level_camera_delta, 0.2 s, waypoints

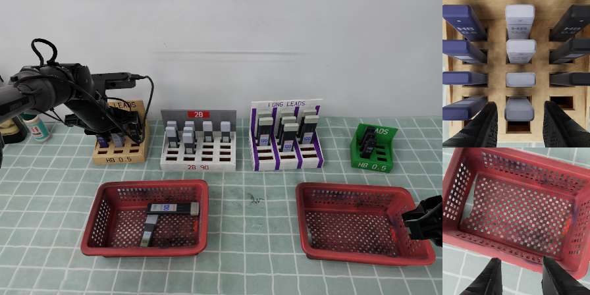R 262 357 203, -11 88 46, 97 0 23, 25. L -258 472 498, -2 91 40, 100 0 5, 27. Camera 553, -1 73 68, 100 2 0

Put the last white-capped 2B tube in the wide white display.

R501501499500501500501 L581467390473510502510
